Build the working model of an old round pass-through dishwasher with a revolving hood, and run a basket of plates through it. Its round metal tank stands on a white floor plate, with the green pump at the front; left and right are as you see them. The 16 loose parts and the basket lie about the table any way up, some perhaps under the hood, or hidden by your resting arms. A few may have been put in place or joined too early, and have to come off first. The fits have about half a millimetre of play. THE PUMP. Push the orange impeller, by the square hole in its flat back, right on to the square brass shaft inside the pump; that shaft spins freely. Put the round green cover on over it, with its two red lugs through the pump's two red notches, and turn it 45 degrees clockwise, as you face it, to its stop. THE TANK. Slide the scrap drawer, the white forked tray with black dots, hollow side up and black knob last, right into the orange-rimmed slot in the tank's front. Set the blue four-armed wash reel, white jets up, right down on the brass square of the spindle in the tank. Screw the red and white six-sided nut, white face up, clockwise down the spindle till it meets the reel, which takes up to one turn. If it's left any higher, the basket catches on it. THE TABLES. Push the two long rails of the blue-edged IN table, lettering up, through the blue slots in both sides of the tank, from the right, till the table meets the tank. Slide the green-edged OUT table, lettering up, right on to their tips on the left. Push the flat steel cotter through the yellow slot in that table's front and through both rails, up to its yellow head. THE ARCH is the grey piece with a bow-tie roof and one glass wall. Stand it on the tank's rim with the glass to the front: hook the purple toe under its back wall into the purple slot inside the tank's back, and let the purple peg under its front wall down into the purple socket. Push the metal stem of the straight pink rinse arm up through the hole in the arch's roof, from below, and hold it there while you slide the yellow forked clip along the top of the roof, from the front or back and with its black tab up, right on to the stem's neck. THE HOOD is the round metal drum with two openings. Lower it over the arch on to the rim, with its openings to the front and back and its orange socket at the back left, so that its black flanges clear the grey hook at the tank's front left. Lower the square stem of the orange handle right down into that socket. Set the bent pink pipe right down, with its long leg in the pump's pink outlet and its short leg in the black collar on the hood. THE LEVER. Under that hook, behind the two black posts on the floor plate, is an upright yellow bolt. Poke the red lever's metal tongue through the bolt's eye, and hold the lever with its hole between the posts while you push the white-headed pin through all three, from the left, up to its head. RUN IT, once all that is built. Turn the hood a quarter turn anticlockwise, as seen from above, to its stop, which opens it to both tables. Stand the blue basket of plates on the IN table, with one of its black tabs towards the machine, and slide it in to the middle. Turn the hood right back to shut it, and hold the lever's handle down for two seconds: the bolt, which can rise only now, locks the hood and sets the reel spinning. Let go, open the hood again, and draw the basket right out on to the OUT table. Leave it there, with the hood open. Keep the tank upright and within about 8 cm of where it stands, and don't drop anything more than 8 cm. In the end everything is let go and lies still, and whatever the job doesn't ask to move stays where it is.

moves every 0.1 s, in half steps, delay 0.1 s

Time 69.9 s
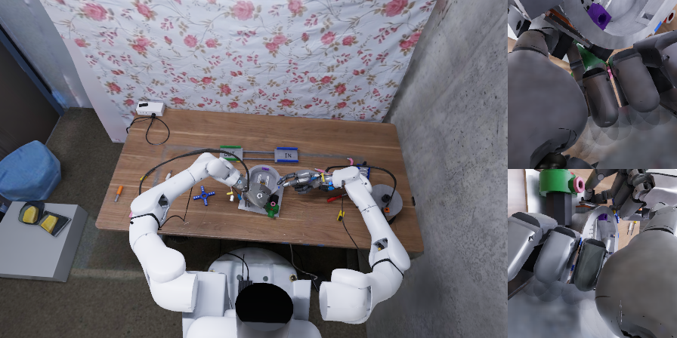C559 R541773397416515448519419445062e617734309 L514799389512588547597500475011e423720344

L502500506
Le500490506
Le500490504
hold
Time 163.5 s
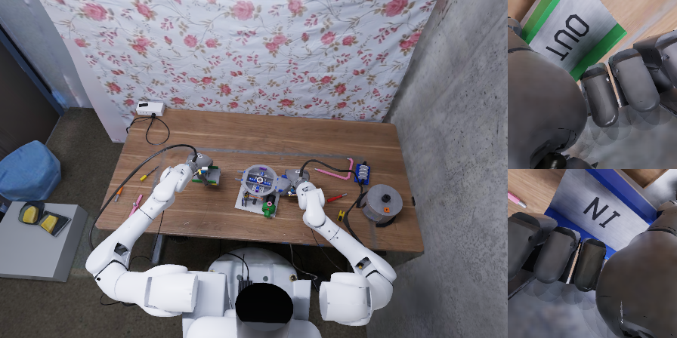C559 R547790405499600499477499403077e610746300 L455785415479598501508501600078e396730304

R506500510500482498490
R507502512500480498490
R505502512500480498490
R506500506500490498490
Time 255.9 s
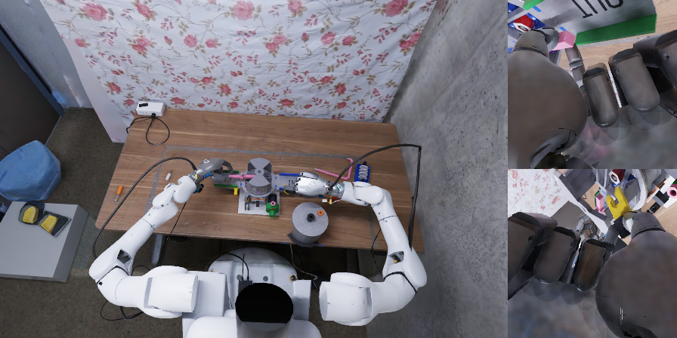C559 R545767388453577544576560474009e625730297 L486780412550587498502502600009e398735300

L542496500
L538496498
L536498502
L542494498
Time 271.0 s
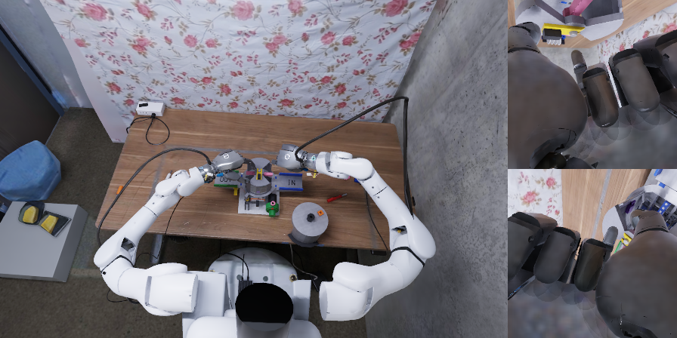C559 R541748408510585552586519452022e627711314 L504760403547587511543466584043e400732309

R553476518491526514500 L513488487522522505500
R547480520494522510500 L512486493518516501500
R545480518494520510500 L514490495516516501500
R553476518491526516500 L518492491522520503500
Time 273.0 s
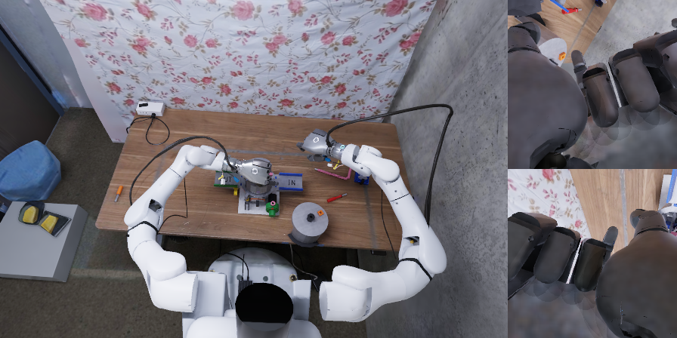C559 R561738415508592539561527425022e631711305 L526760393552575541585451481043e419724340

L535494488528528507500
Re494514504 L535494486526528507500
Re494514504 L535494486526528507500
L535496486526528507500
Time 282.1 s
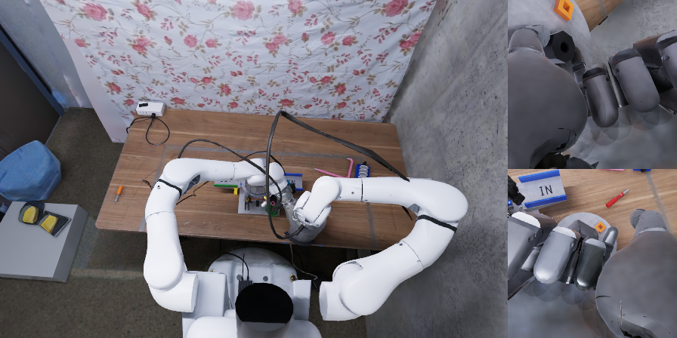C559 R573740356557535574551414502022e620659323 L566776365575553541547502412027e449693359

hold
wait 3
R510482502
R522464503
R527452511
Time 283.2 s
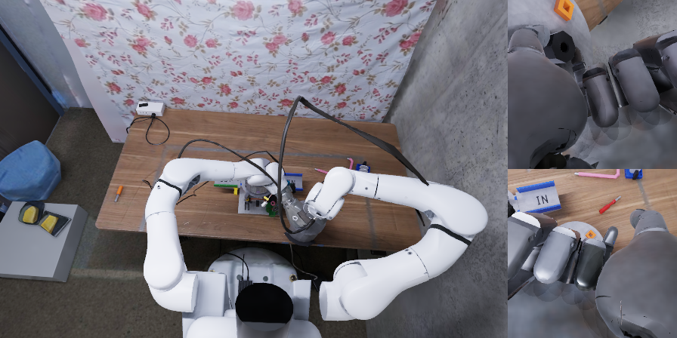C559 R580729357557536574551414503022e623653314 L566776365575553541547502412027e449693359

R506490502
R500498500
hold
R497498512500508510500
R493498526501514520500
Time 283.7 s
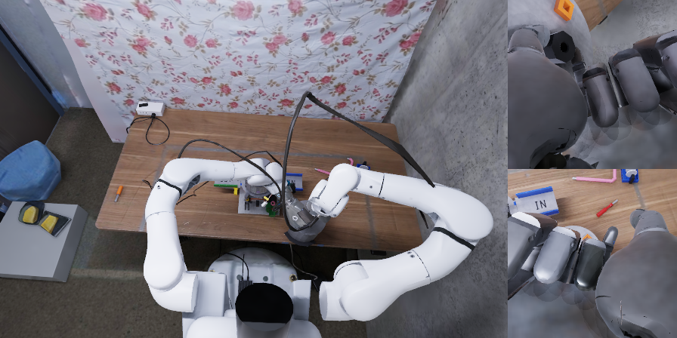C559 R581727357558537573552415501022e624652311 L566776365575553541547502412027e449693359

R490498539503520528500
R488498541503522530500e513508479
R488496543504524532500e511504479 L490484490502488500490
R490494541504524532500 L479468483504476500490
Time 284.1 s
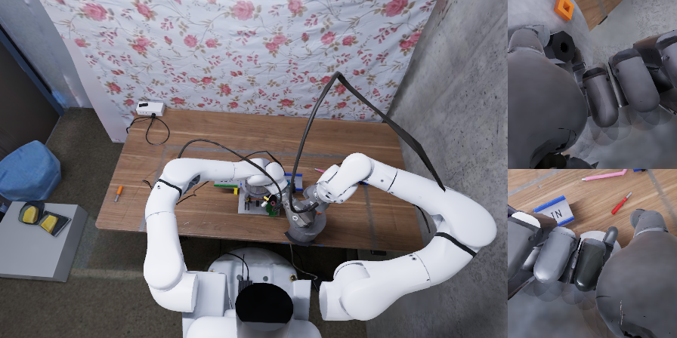C559 R578727364559547566568427492022e627656309 L566776365574553542549502413027e447692359

R490496541501524530500 L469452471504470500490
R488498541501524530500 L462446468506466502490
R488500541499526530500 L462444464506464502490
R488502539497526530500 L462442462506464502490
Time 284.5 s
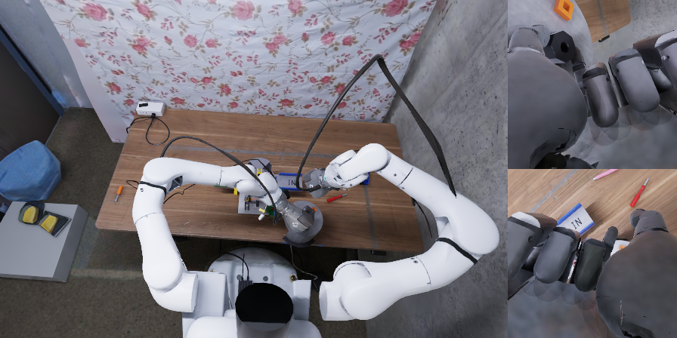C559 R576726372557560556580443479022e630659306 L559768360560552561569505428027e435688357

R486506537493526528500 L462442462506466502490
R484508535491526528500 L464442464506466500490
R481510531489526527500 L464444466508464500490
R481512527485526525500 L464444466508464502490
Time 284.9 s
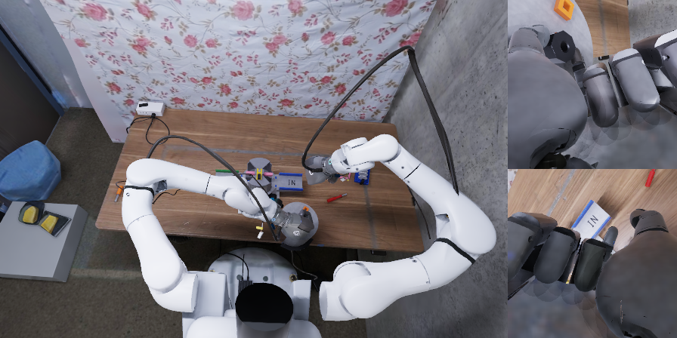C559 R572727379552574542585459466022e630662307 L551757354540550577586509450027e427685354

R481516523483526523500 L465444470506466502490
R483518523481526521500 L463440478506466502490
R483520519479524519500 L460442498506468508490
R483520517481522517500 L461442514506472510490
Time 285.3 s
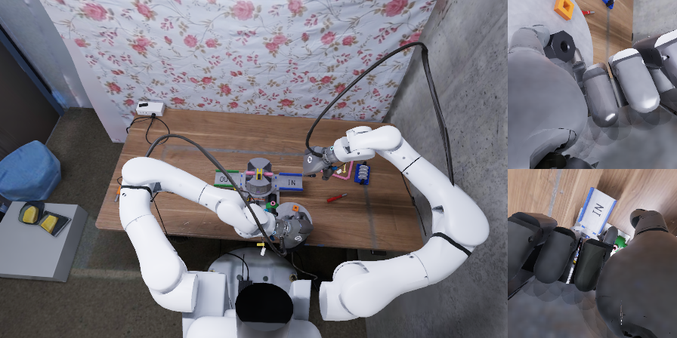C559 R568730384545586523584469455022e629663311 L543746349516549586596514475027e426680354

R489516513487516513500 L473452521506480508490
R490514510486512511500 L476460535504484508490
R488512511484514511500 L470464549502484510490
R489514513484516511500 L467458564505480512490
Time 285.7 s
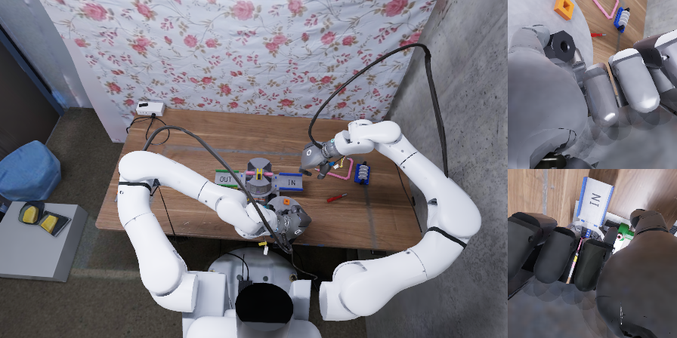C559 R565732386537592508581472449022e627663315 L536738353499548588597521489027e428672354

R494512508490510506500 L480470543504486506490e498482496
R494512506490510508500 L482476547504484500490e492500496
R486512509487514513500 L475484555502478500490
R487516513485516513500 L469482568502474500490
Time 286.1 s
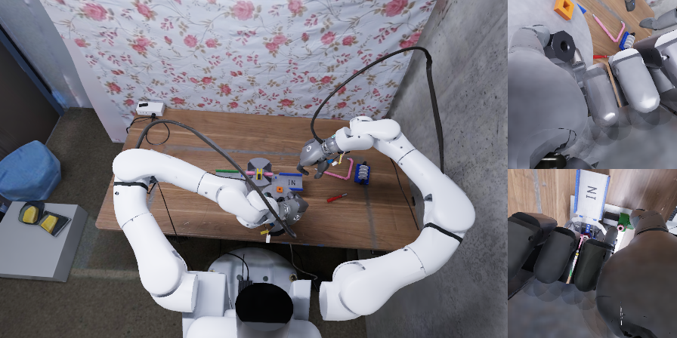C559 R562734387530595497579473445022e625664318 L531733363487546588597525501027e426668352

R485518513483516513500 L473486567504472494490
R485520513481518515500 L473490573506468490490
R490518510484516511500 L479500553502476492490
R490520510484516511500 L478504551502476492490
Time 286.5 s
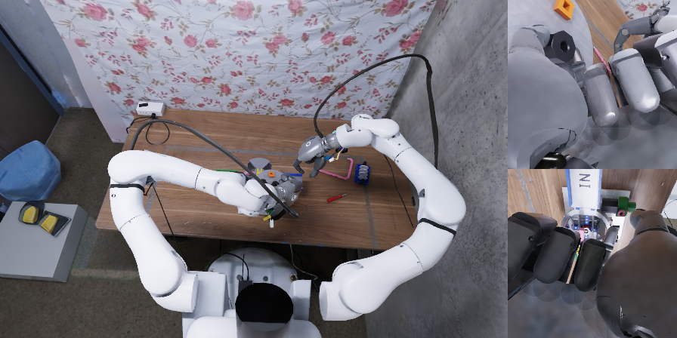C559 R559736390519597483575474439022e623666322 L526730376472545585596520520027e423669351

R485518513481518513500 L475502563504470490490
R490518510484514511500 L478502551502476492490
R490520510484514511500 L478504549502476492490
R482518511483518515500 L477502561504470490490
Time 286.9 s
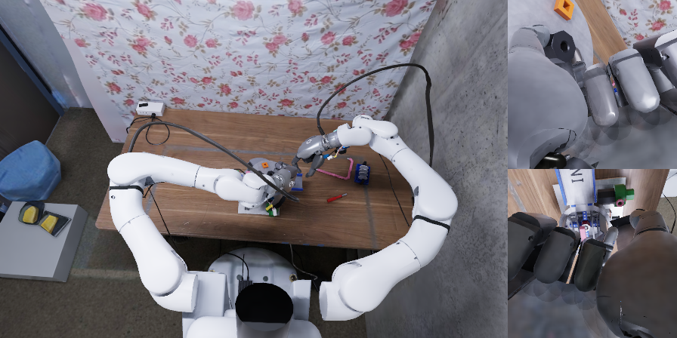C559 R557738392509595472571474434022e622669325 L523730385462545581593515535027e422672351

R490518508486514509500 L478504551502476492490
R492518508484514511500 L480504549502478492490
R485516513481518515500 L477502561504472490490
R492520508484514511500 L480502551502476492490
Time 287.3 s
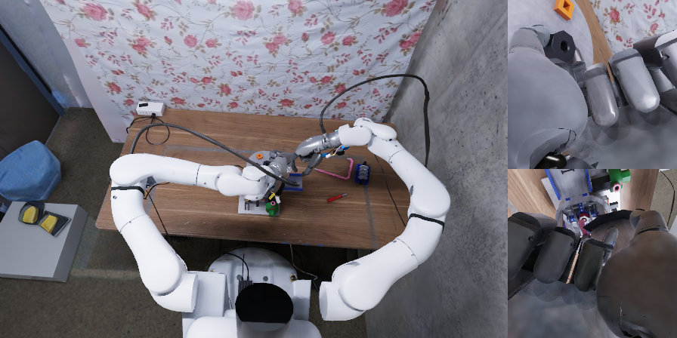C559 R553740394493591460565473429022e621673328 L519729398450546573584506553027e422675352

R492522508484514511500 L482508549502476492490
R487518513481518517500 L479506561503472488490e512502505
R492520508484514511500 L480508545502480492490e508494504
R496522508484514511500 L487526523502490498490
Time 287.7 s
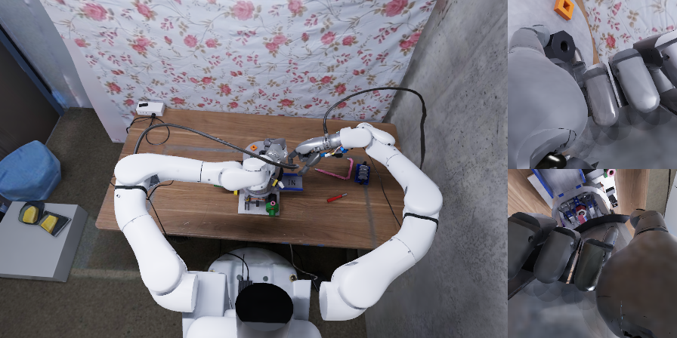C559 R551743396479584451560471425022e620678330 L515730408442550564574499567027e424677353

R489516513481518517500 L497544512
R491526514477522519500 L496542504
R491526514475522519500 L496520500
R495526514475522521500
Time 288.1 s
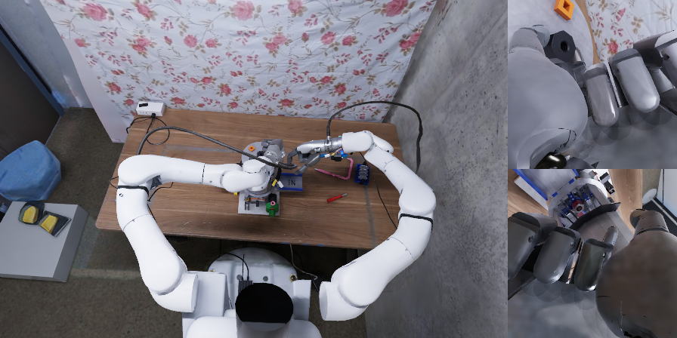C559 R549745399461573444553468422022e619683331 L514735411440549563572498569027e424679353

R495524514477522521500 Le504482500
R497526514477520521500 Le506478500
R497524514479520521500
R497526514477522521500
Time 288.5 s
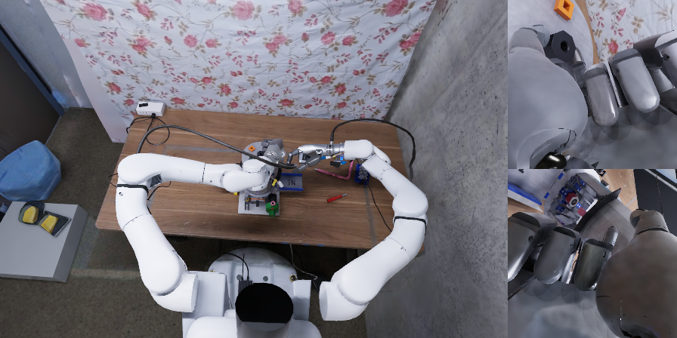C559 R548748403443557441547464420022e619690331 L514735411440550563572498569027e425677353

R497522514477522521500
R499524514477520521500
R497522514479520521500
R496518506486512511500 Le506482500
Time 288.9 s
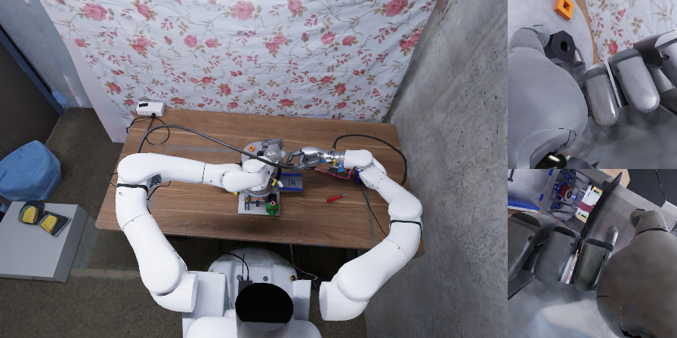C559 R547752407424535445540458419022e619698330 L514735411440549563572498570027e425676353

R494514504488510511500 Le506480500
R497508512487512515500
R496516506485512513500
R496512502490508506500
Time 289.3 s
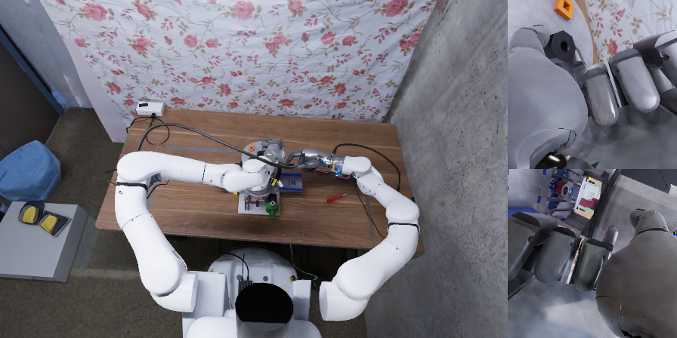C559 R547754409417522449537454419023e619702329 L514735411440549563572498570027e425674353

R494508504490508508500
R496508510489512513500
R496512504488510511500 Le506486500
R496508498494504506500 Le506486500
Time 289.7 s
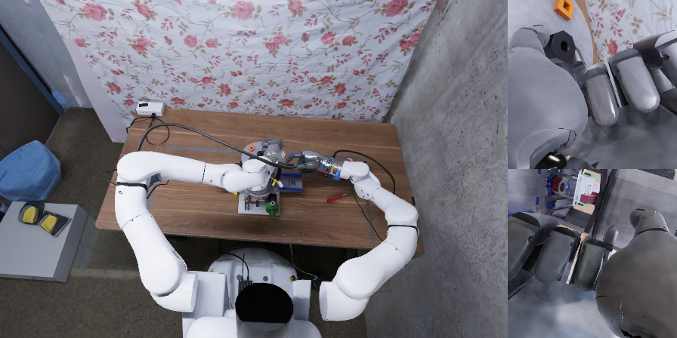C559 R546756411412513454535451420023e619705328 L514735411440550563572498570027e425674353

hold
hold
hold
hold
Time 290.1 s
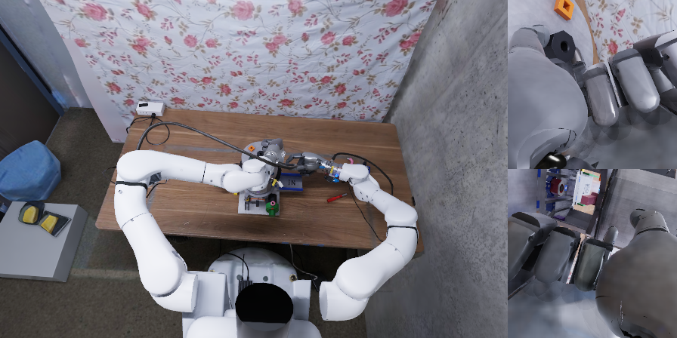C559 R546756410411510455534450420023e619706327 L514735411440549563572498570027e426672353

L500512500500498500490
L500520502
L498520500498498502490
L498516502
L498514502
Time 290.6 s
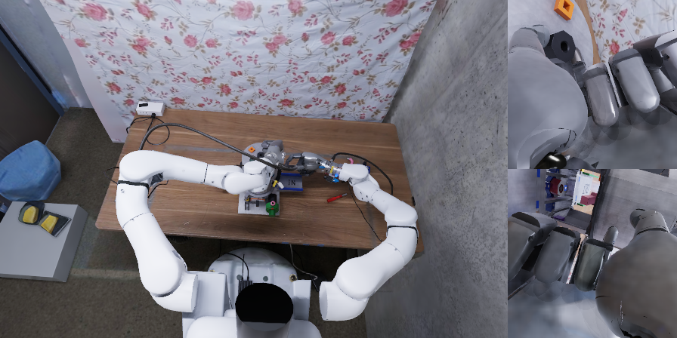C559 R546756410411510455535450420023e619706327 L514738411440549563571499570027e427673353

L498514502
L498512500e506494502
L500510500e506490500
L498506502
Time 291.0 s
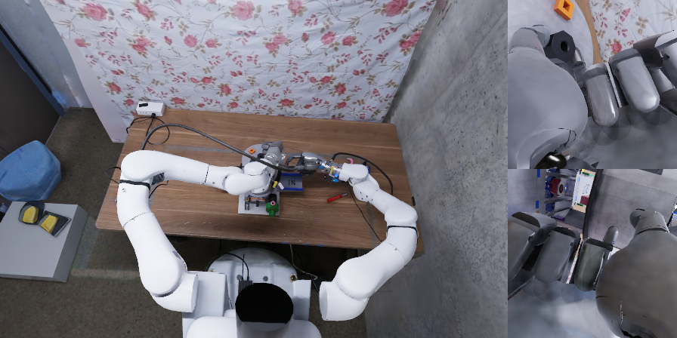C559 R546756410411510455535450420023e619706327 L514740411439549562571499570027e427673354

L498506502
L498506502
L498508502
L498510502
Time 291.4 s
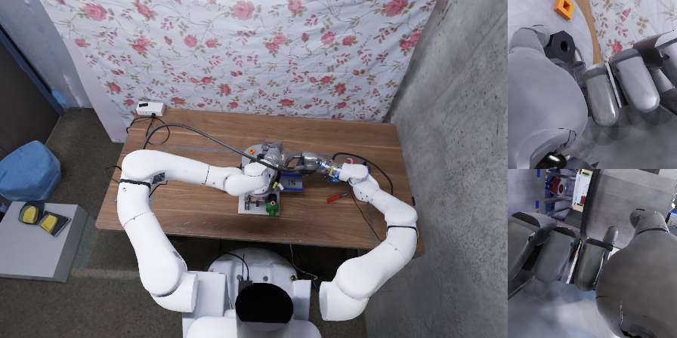C559 R546756410411510455535450420023e619706327 L514741411439549562571499570027e428673354

L498508500
L498508500
L500506500
L500504500
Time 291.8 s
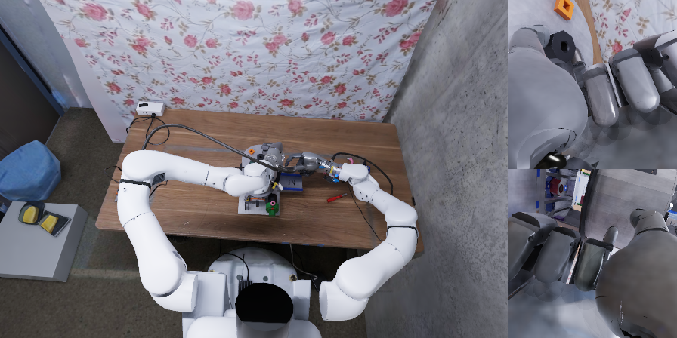C559 R546756410411510455535450420023e619706327 L514741411439549563571499570027e428673354

L498504500
L498504500
hold
hold
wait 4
